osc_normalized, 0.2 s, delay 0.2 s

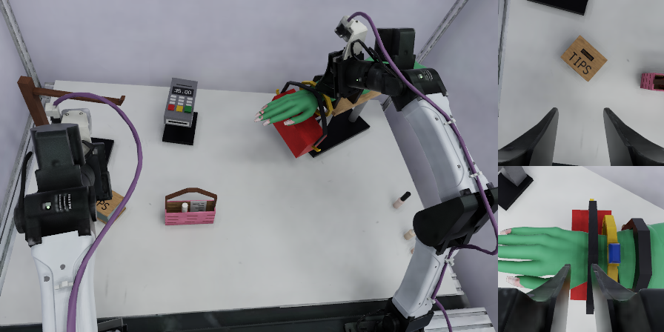R 510 -153 312, 74 43 -52, 51 -86 0, 21. L 272 353 243, 75 10 -65, 14 -99 1, 46. Camera -118 200 859, 56 -21 -80, -11 -98 18

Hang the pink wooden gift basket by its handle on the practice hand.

[-0.123, 0.128, -0.026, 0.007, 0.019, 0.146, 0.53, 0.000, 0.000, 0.000, 0.000, 0.000, 0.000, -0.05]
